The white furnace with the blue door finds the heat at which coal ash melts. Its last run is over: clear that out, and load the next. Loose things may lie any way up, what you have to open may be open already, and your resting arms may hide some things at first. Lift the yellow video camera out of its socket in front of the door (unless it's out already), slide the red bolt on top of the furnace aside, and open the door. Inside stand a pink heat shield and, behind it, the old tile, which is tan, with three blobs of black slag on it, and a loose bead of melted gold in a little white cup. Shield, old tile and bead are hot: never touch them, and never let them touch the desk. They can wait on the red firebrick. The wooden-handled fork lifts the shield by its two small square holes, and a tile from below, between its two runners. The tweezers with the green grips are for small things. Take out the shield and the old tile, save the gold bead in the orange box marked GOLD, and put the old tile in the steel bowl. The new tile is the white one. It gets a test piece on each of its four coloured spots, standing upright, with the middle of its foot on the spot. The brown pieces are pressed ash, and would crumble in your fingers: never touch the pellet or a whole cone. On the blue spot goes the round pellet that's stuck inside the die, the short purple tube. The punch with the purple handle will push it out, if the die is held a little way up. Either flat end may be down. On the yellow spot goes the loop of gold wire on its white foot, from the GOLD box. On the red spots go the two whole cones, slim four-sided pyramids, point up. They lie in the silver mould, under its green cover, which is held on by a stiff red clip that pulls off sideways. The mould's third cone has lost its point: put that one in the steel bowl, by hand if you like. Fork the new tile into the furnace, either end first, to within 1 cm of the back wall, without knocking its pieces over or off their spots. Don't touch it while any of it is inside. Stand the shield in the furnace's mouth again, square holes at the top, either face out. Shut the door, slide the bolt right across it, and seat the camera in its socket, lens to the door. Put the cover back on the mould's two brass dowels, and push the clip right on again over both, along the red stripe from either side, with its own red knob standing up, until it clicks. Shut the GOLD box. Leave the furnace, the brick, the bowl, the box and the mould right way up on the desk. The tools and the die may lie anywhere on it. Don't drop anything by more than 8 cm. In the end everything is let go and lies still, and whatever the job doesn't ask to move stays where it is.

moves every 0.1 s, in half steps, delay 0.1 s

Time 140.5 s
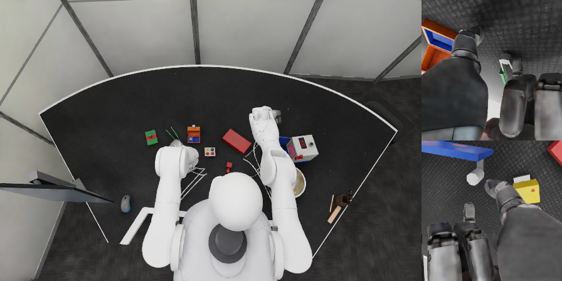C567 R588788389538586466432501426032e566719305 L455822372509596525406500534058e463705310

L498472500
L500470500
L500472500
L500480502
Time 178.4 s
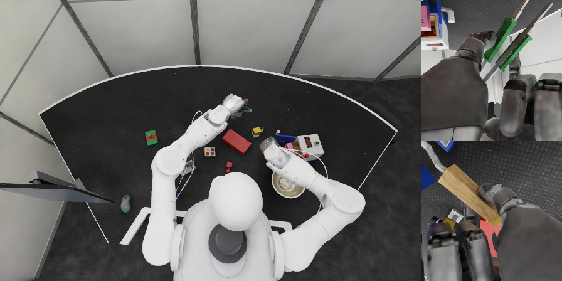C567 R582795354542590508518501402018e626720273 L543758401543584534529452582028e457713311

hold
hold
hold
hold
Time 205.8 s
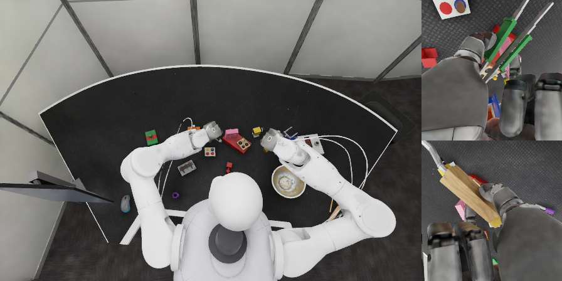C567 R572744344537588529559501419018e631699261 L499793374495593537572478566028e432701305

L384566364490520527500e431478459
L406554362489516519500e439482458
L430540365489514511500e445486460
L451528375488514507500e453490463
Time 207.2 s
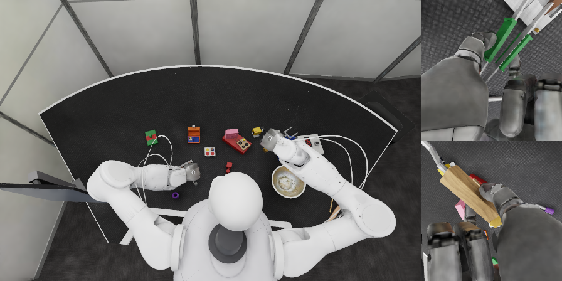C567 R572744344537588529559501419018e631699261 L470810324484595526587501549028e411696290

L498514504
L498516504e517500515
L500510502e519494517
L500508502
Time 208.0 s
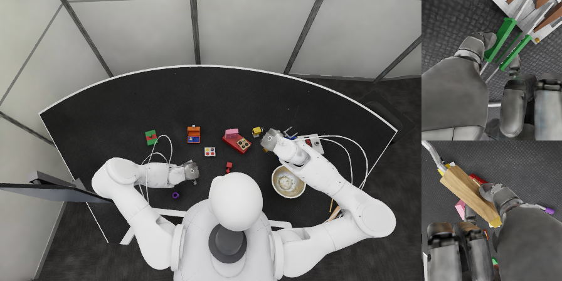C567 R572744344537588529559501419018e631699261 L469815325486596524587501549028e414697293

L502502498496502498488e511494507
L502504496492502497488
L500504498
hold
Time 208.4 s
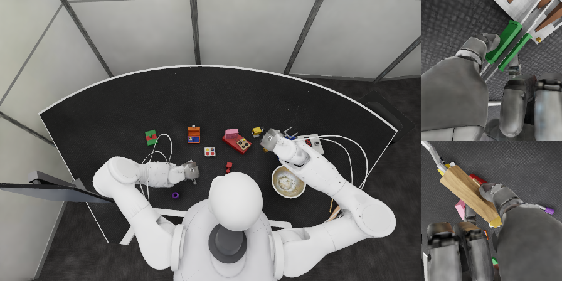C567 R572744344537588529559501419018e631699261 L470815325487597522587501549019e415697294

hold
hold
L500488498
L500476498
L500472502
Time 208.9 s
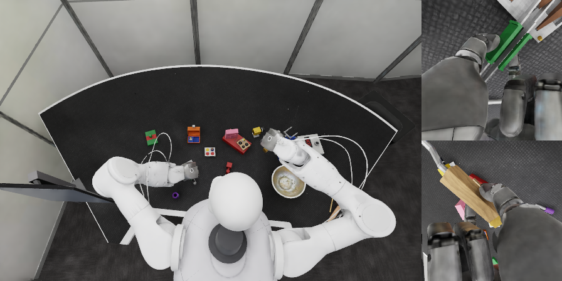C567 R572744344537588529559501419018e631699261 L470813325487597521587501549019e414696293

L500480502
L500492502
hold
hold
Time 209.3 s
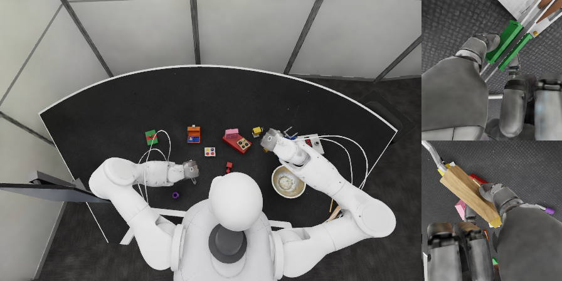C567 R572744344537588529559501419018e631699261 L470811325487597521587501549019e414694292

hold
L505496508e500500500
L516488527502498502500e504502506
L532478552506498504500e513504511
L549466569506498504500e517508517
L566452577502496502500e521510519
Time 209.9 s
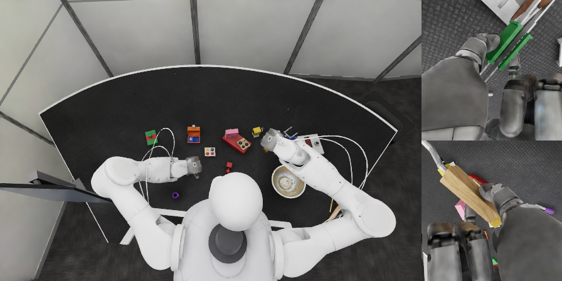C567 R572744344537588529559501419018e631699261 L475807333485596523587501550019e415694294

L580438578500492500500e524512520
L587428572498492496500e526512522
L588422556493492492500e526512520
L591416544491492491500e525514518
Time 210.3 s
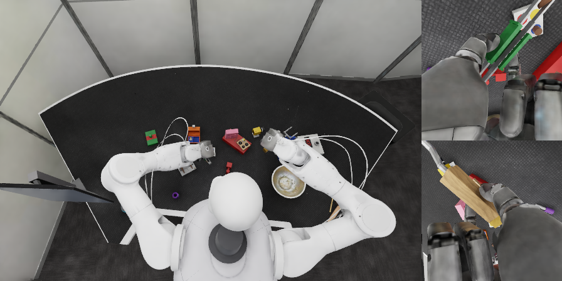C567 R572744344537588529559501419018e631699261 L494790351486597521583500555019e421697298

L582420528487494489500e523514516
L569426517487496487500e519510513
L553442508489496489500e515508509
L530466504494498494500e508506505
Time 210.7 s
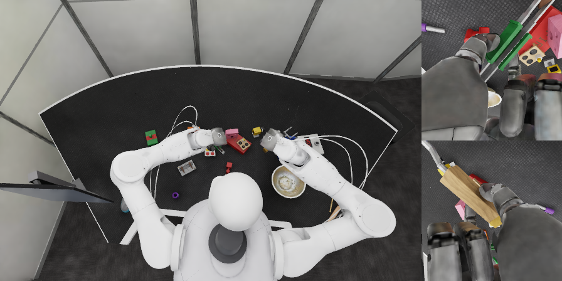C567 R572744344537588529559501419018e631699261 L508776355493599512581498559019e424699301

L510488501e504502502
L502498500
hold
hold
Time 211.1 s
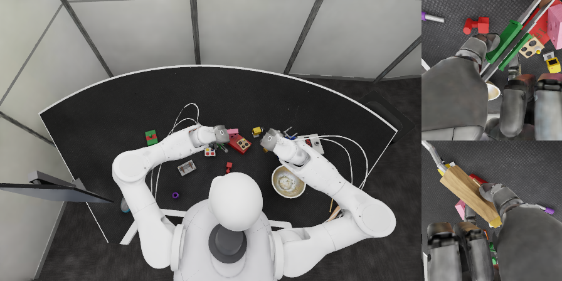C567 R572744344537588529559501419018e631699261 L511773355494599511581498559019e426700302

hold
L506502504498498498500e506504504
L525508516496494496500e523512514
L550518530495488492500e546524525
L575526537491484489500e566536531
L595532537487482487500e583548532
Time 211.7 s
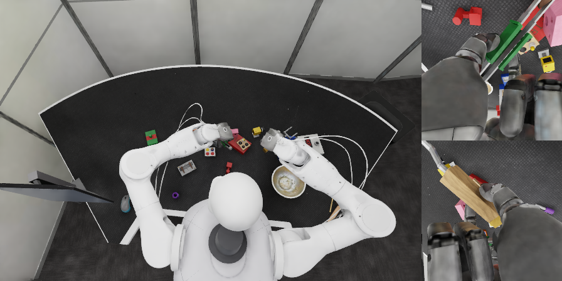C567 R572744344537588529559501419018e631699261 L518775360498600507576497565019e432704305

L610538530485480483500e594556527
L618542520483478481500e598562519
L617542510481476481500e597564509
L606540500481476481500e590558500
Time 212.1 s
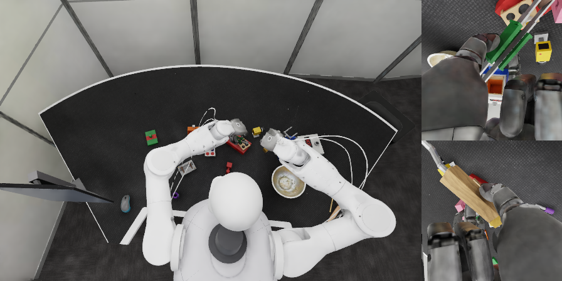C567 R572744344537588529559501419018e631699261 L541783367511599496564496577019e451715310

L592536491481480483500e578550492
L567528489485486489500e559538490
L541518491490492495500e536522493
L516506497e514508497
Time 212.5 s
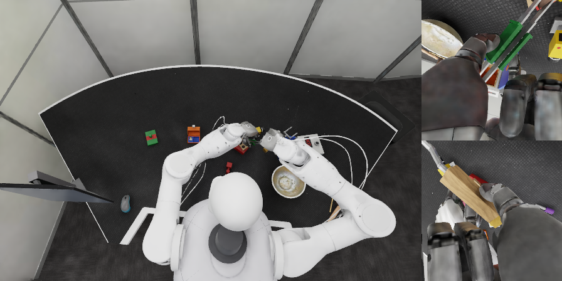C567 R572744344537588529559501419018e631699261 L558790366522597486553501585019e466724309

hold
hold
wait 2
L498508498
L498516498
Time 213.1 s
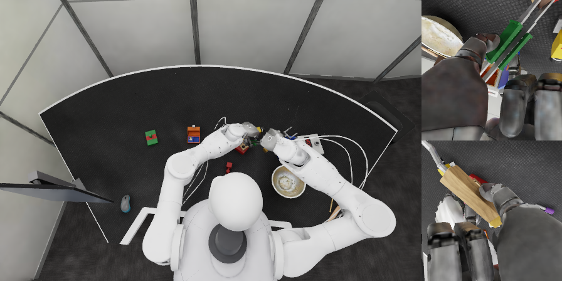C567 R572744344537588529559501419018e631699261 L559790365522596485552501585019e467725308

L500516498
L500514500
L500514500
L500514500
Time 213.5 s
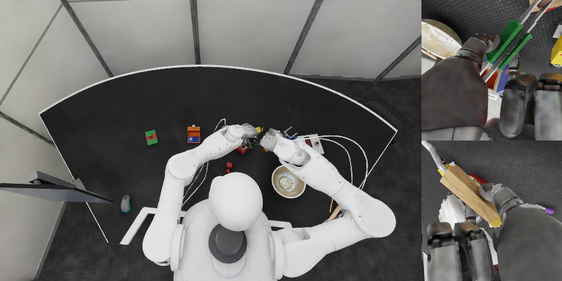C567 R572744344537588529559501419018e631699261 L559794365522596485552502585019e468727308

L502508500
hold
L498498502502500504513
L496496506505500508513
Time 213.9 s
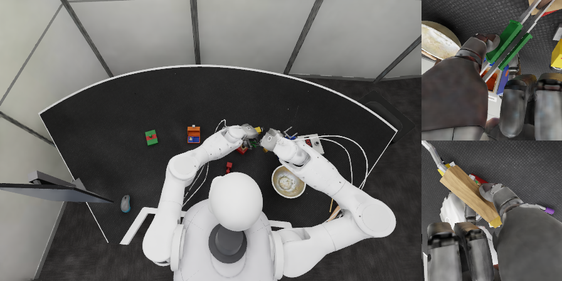C567 R572744344537588529559501419018e631699261 L559795365522596485552502585020e469728308

L498496504504500504506
hold
hold
hold
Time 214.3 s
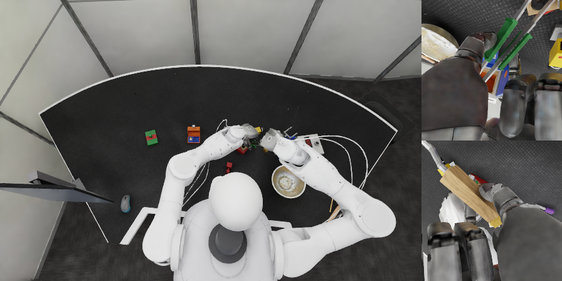C567 R572744344537588529559501419018e631699261 L558795365520597486552501585027e469727308

L508492497
L514482493
L517478489
L515478491
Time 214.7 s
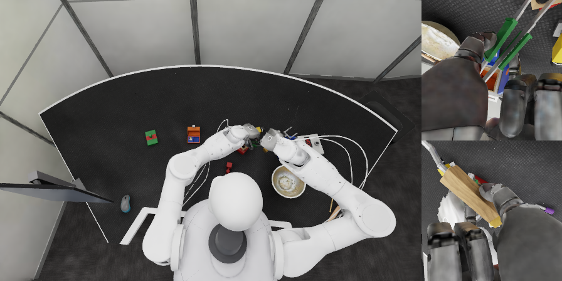C567 R572744344537588529559501419018e631699261 L560792365520597487552501585027e469726308

L513482491
L508490495
Le500510498
Le500510498
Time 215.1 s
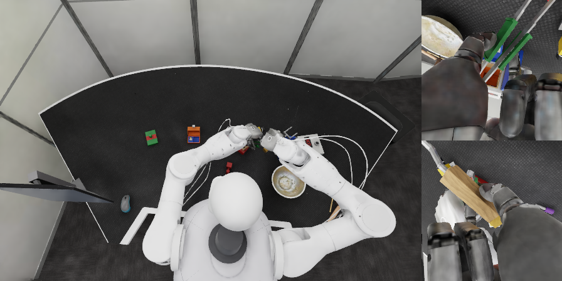C567 R572744344537588529559501419018e631699261 L563789363520597487552501585027e469725308

hold
hold
hold
hold
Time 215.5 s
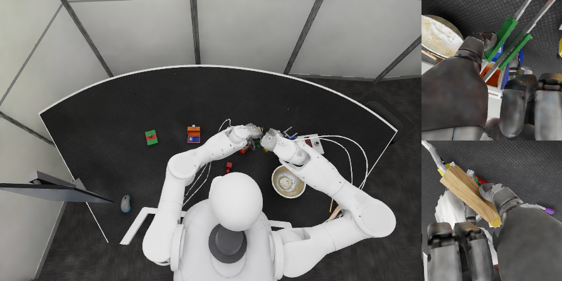C567 R572744344537588529559501419018e631699261 L562790363520597487552501585027e469726308

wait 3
L502500504497496492500e494506498
L505496514492480473500e474524498
L496488530486462449500e449544494
L474484550484448439500e435554487
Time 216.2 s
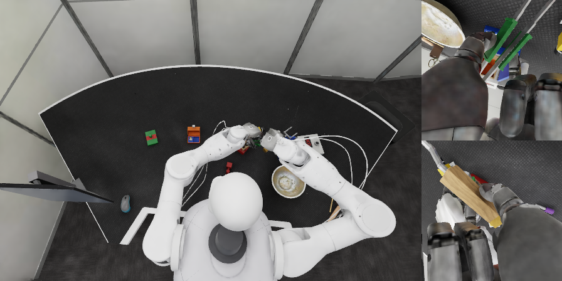C567 R572744344537588529559501419018e631699261 L563788365536592486543497590027e465729307

L449486566484440443500e434554481
L436490563485444453500e444546480
L451496542490464471500e463528485
L479500516495486488500e486510495
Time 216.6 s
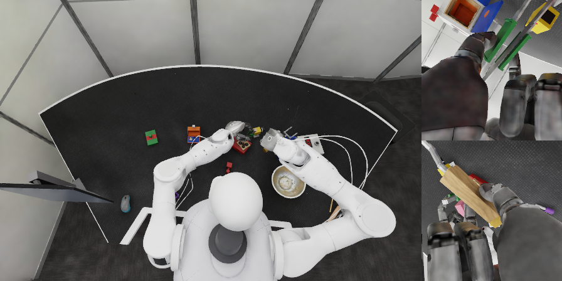C567 R572744344537588529559501419018e631699261 L554785378571570499503498600027e453739304

hold
hold
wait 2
L500504500
L500508500500502500500
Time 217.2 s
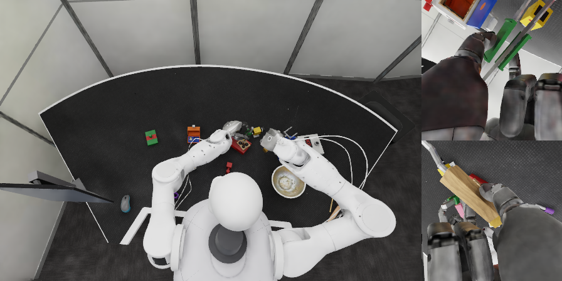C567 R572744344537588529559501419018e631699261 L552785379573568501500500600027e452740304

L500510500
L500510498
L502510498
L502510500
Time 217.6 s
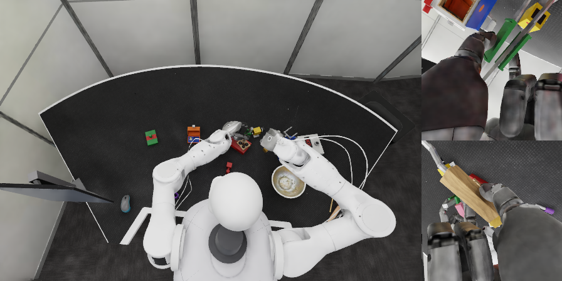C567 R572744344537588529559501419018e631699261 L552787379573568500500500600027e453741303

L500508498
L500506498
L500506500
L502508500
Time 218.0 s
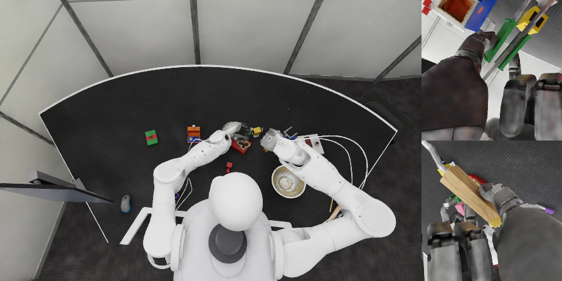C567 R572744344537588529559501419018e631699261 L552789379573568500500500600027e453741303

L502508498
L500508498
L500506500
L502504498
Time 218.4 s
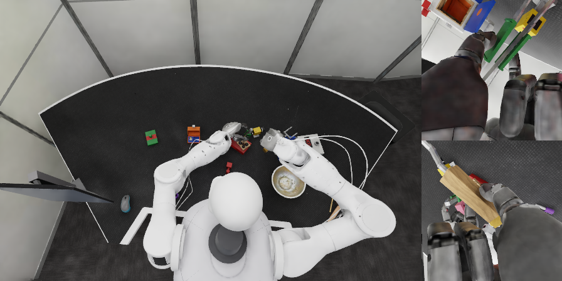C567 R572744344537588529559501419018e631699261 L552790379573568500500500600027e454742303

hold
L504500498500502496489
L506500498499502492489
L504500498
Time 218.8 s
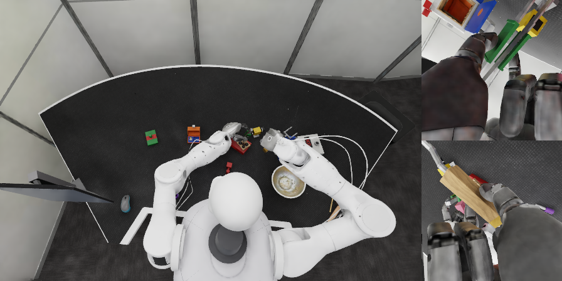C567 R572744344537588529559501419018e631699261 L552790379574567499501500600022e454742303

hold
hold
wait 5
L500490500
L500478500
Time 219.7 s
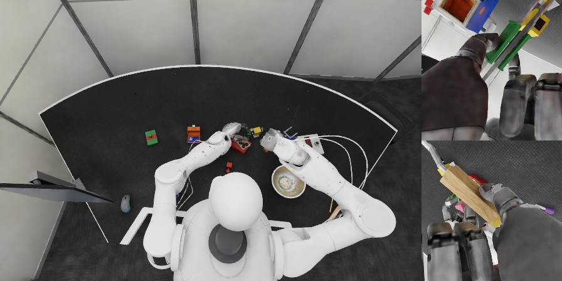C567 R572744344537588529559501419018e631699261 L553790378576566499501500600020e454743303

L498470502
L498476502
L498490502
hold
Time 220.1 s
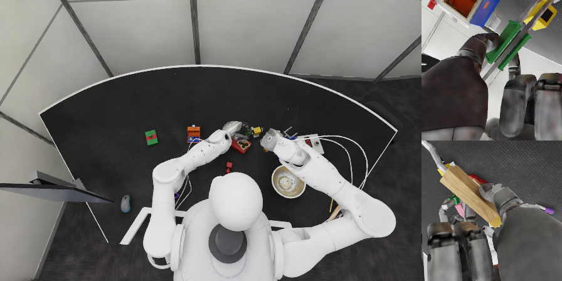C567 R572744344537588529559501419018e631699261 L553785378576565499501500600020e452741303

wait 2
L488498499e486498499
L456492495e454494495
L419486490e417490488
L396480481e396484479
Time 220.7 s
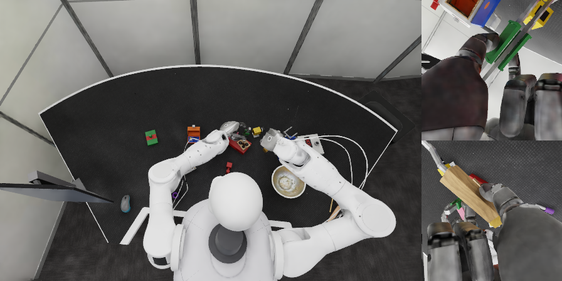C567 R572744344537588529559501419018e631699261 L547784377576565499502500600020e445740302

L394476472e394478472
L410478470e410478468
L440486480e444486476
L475494494e479494489
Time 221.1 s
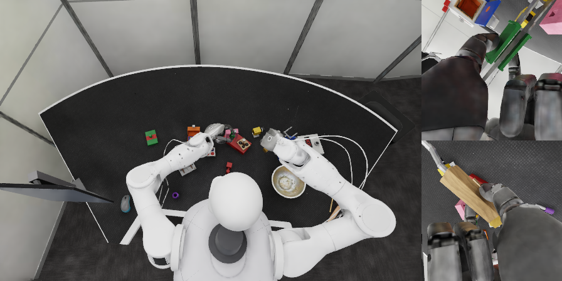C567 R572744344537588529559501419018e631699261 L528780371576566499501500600020e427736297

L496500498
hold
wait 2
L492504507e500500500
L468520522e498504498
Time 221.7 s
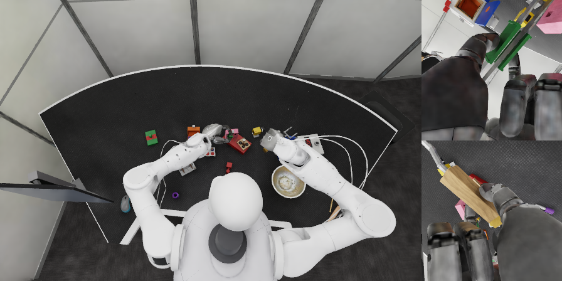C567 R572744344537588529559501419018e631699261 L525779371576566499501500600020e424736296

L437540539e496508494
L407556547e493510490
L387562544e491512489
L374560537e491512489
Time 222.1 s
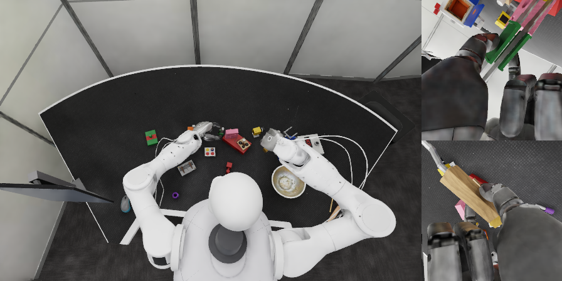C567 R572744344537588529559501419018e631699261 L510788379576565499501500600020e423738295

L373554525e491512489
L383544514e491510489
L408532507e493508492
L446518502e498504496
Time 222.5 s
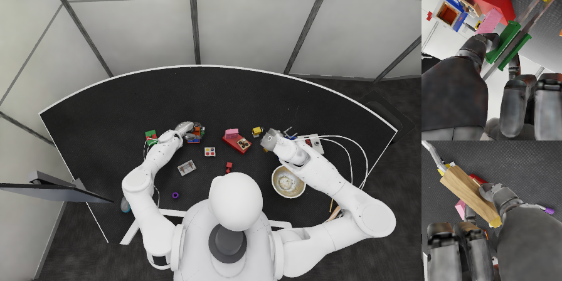C567 R572744344537588529559501419018e631699261 L484799385575566499501500600020e422740293

L480508499e498502498
hold
hold
hold
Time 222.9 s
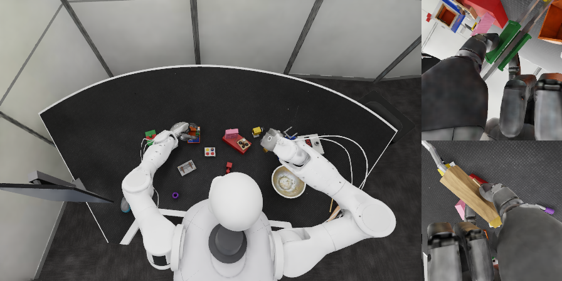C567 R572744344537588529559501419018e631699261 L479800385576566499501500600020e422740292

hold
L502504498
L502510498
L502510500
L500510500
L500510500
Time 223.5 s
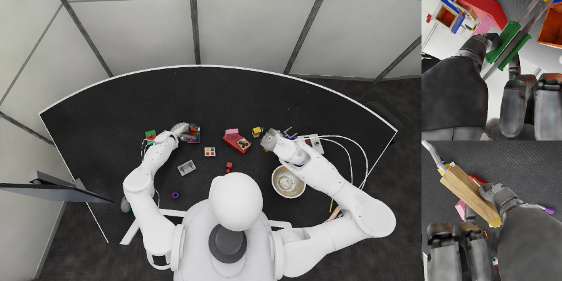C567 R572744344537588529559501419018e631699261 L480802384576565499501500600020e422741292

L500508500
L500504500
hold
L498500502500500504513
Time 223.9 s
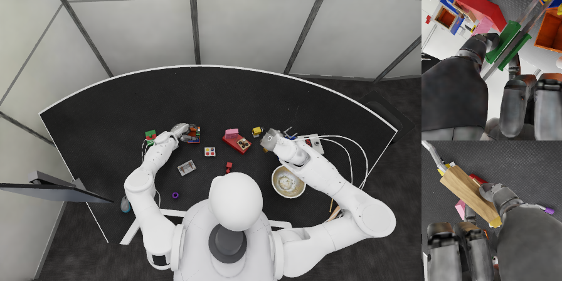C567 R572744344537588529559501419018e631699261 L479803384576565499501500600020e423742293

L494500502501500510513
L494500502500500506505
hold
hold
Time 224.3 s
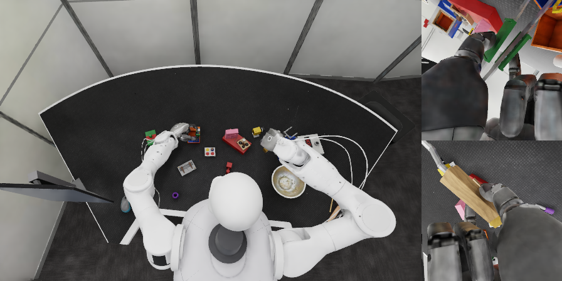C567 R572744344537588529559501419018e631699261 L479804385573568499501500600027e423741293

hold
L502488500
L504476500
L502472502
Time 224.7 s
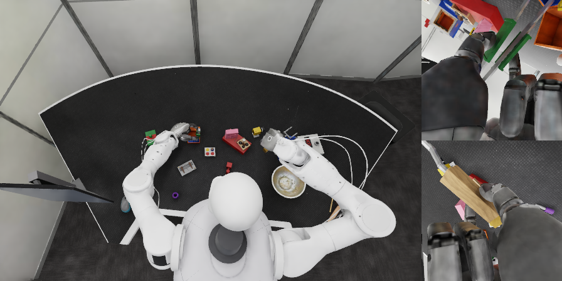C567 R572744344537588529559501419018e631699261 L479802384573568499502500600027e422740293

L502480502
L500492502
hold
hold
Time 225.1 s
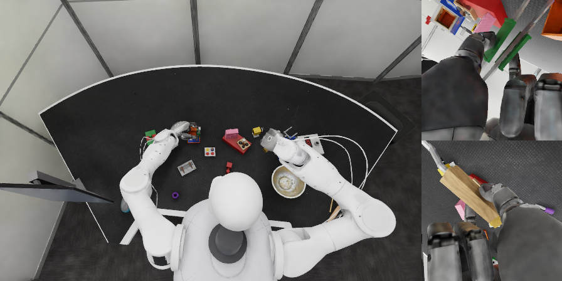C567 R572744344537588529559501419018e631699261 L480799385573568499501500600027e420738292

hold
R496506504e496500506
R489520517500502496490e490502525
R474540532500502494490e477508548
R459562543501500492490e467516569
R439582546501500490490e454530584
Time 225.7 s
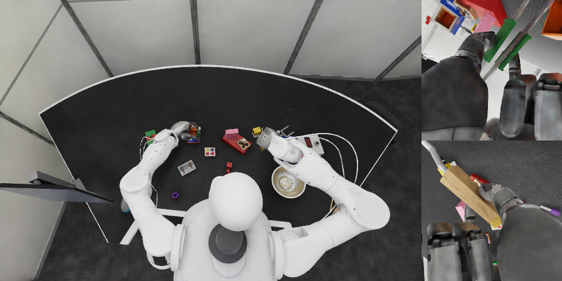C567 R568751349540587529558500419018e628701268 L480799385573568499501500600027e420738292

R419598544501500492490e440546591
R400612533502498494490e430566589
R383620518e420584582
R370624499500498502490e413598566
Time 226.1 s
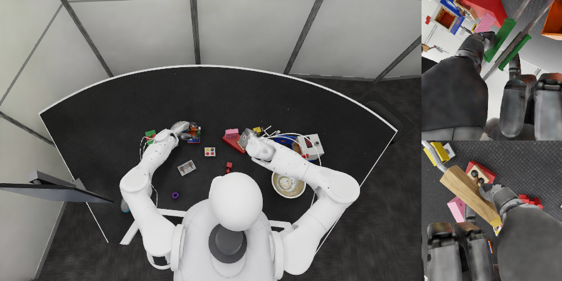C567 R550772357545584530558498419018e615712286 L480799385573568499501500600027e420738292

R364620482500498506490e411604548
R369608465499500508490e412602528
R383590456499502508490e419594512
R399572455499502508490e430580501
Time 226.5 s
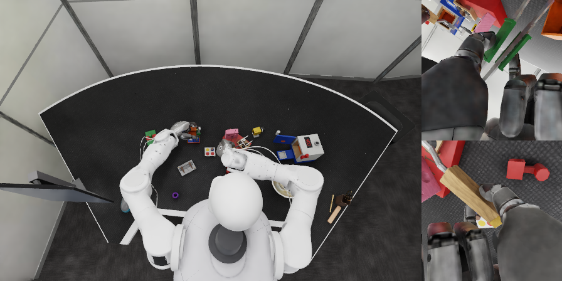C567 R522797353541586530558500419018e597733296 L480799385573568499501500600027e420738292

R425550463498502506490e448558496
R456528477e468534496
R483508491e490512499
R498500500
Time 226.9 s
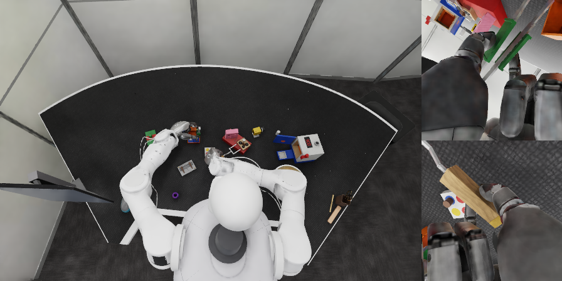C567 R509806346538588529558501418018e586744295 L480799385573568499501500600027e420738292

hold
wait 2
R504512502
R506524504
R506528504
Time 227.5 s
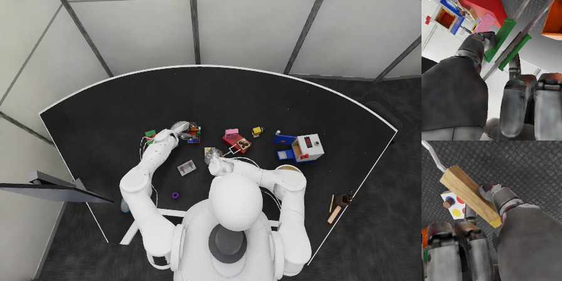C567 R509808347539588529557502418018e586744295 L480799385573568499501500600027e420738292

R504520504
R511510507
R519502513
R525500516
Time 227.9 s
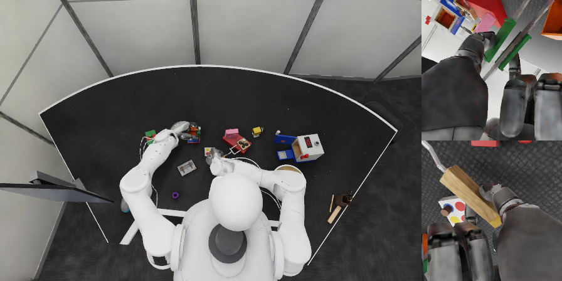C567 R511811348538588529557501418018e587745295 L480799385573568499501500600027e420738292

R515500511
R515500511e508484505
R519500515e510480505
R523500516
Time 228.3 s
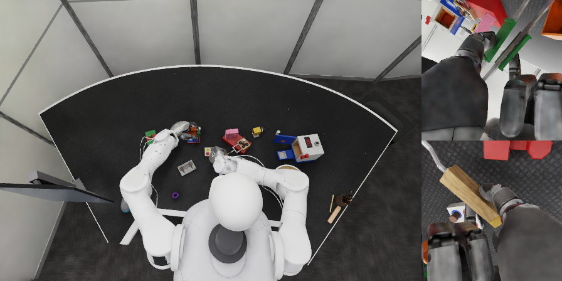C567 R515811351538588529558502418018e589742295 L480799385573568499501500600027e420738292

R515500509
R513500509
R515500511
R517500511
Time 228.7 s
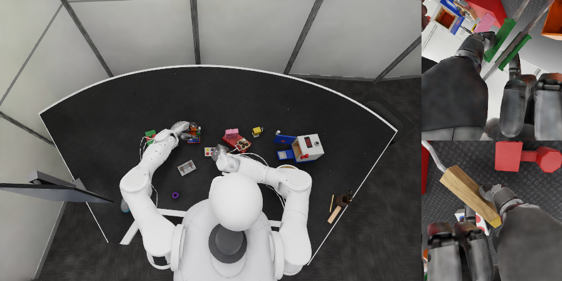C567 R519811353538588529557502418018e591740295 L480799385573568499501500600027e420738292

R515500509
R513500509
R506500506
R502494502
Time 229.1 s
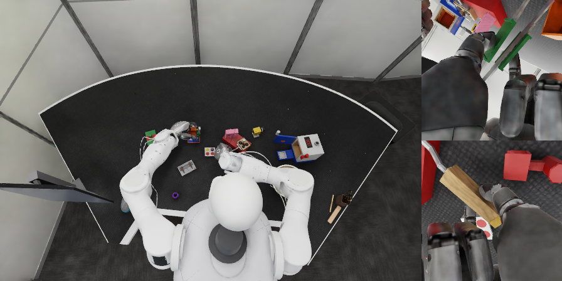C567 R522811355539588529557502418018e593739295 L480799385573568499501500600027e420738292

R500490500e500486506
R500490500e500486506
R500488500
R500482500
